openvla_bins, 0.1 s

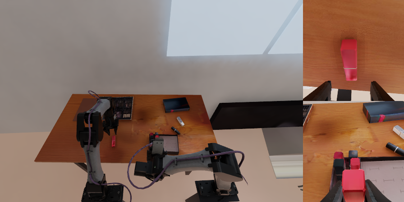R 30 247 753, 4 -41 91, 100 4 -3, 19. L -262 218 898, 4 89 45, 99 -10 10, 38. Camera 884, 0 -67 -75

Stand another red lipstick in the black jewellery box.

128 127 131 127 128 128 0 128 129 129 127 128 128 109
